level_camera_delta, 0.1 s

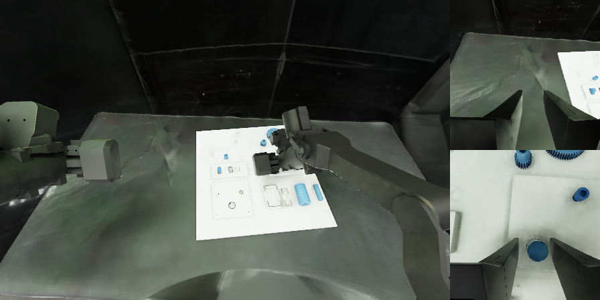R 164 510 318, -7 91 42, 99 0 16, 31. L -252 283 205, 2 67 75, 100 -2 0, 21. Camera 551, 0 81 59, 100 1 0

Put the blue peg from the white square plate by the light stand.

R500500500500500500499 L500500500500500500501
